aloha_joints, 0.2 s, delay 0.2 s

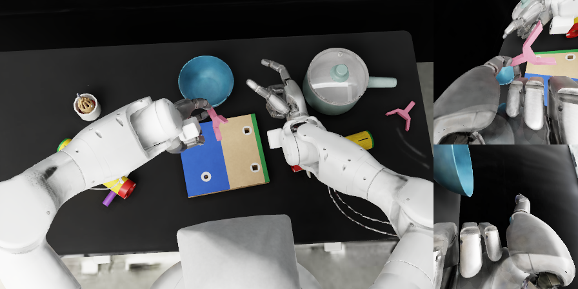R joints 71 -43 -6 80 0 -33 20, 595 -120 138, 55 83 1, -66 43 61, 95, tips -70 -37 198, -72 -152 197, -30 -76 98, -10 -80 92, 9 -86 81. L joints 117 -29 -36 91 74 -38 -24, 508 8 196, 40 -86 -33, -37 18 -91, 9, tips -40 87 187, -42 104 189, -25 80 97, -5 82 91, 13 87 82. Camera 124 27 1283, 26 -3 -96, -11 -99 0
[2.042, -0.513, -0.630, 1.597, 1.300, -0.664, -0.422, 0.10, -0.040, 0.087, 0.187, -0.042, 0.104, 0.189, -0.025, 0.080, 0.097, -0.005, 0.082, 0.091, 0.013, 0.087, 0.082, 1.243, -0.759, -0.104, 1.396, 0.002, -0.575, 0.355, 1.00, -0.070, -0.037, 0.198, -0.072, -0.152, 0.197, -0.030, -0.076, 0.098, -0.010, -0.080, 0.092, 0.009, -0.086, 0.081]

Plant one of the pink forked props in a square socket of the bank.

[2.040, -0.532, -0.608, 1.596, 1.327, -0.662, -0.420, 0.01, -0.040, 0.087, 0.187, -0.042, 0.104, 0.189, -0.025, 0.080, 0.097, -0.005, 0.082, 0.091, 0.013, 0.087, 0.082, 1.243, -0.759, -0.104, 1.396, 0.002, -0.575, 0.355, 1.00, -0.070, -0.037, 0.198, -0.072, -0.152, 0.197, -0.030, -0.076, 0.098, -0.010, -0.080, 0.092, 0.009, -0.086, 0.081]
